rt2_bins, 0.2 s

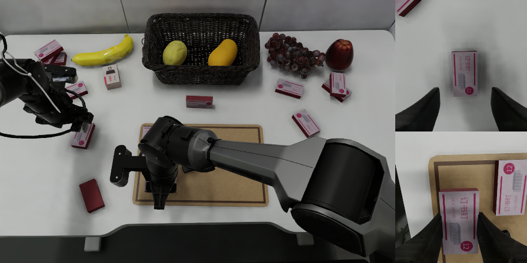R 207 82 55, 1 13 -99, 100 -1 0, 36. L 337 290 76, 13 -3 -99, -19 -98 0, 52. Camera 2 -2 699, 45 1 -89, 1 -100 -1

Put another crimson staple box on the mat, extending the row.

0 128 137 123 131 128 126 192 128 128 128 128 128 128 120
